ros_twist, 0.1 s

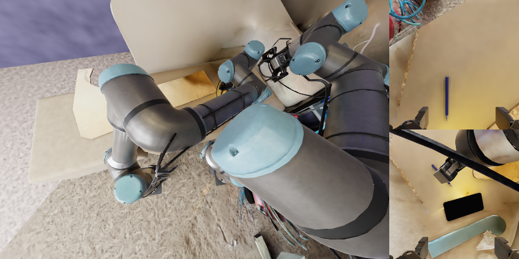R 497 -460 298, 31 5 -95, 86 40 30, 88. L 478 -316 139, 1 0 -100, 36 93 0, 88. Camera 76 -7 752, 29 -9 -95, -12 -99 6

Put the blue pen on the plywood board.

right_twist: {linear: {x: 0.000, y: 0.000, z: 0.000}, angular: {x: 0.00, y: 0.00, z: 0.00}}
right_gripper: {position: 0.088}
left_twist: {linear: {x: 0.003, y: -0.022, z: -0.037}, angular: {x: 0.00, y: 0.00, z: 0.00}}
left_gripper: {position: 0.088}
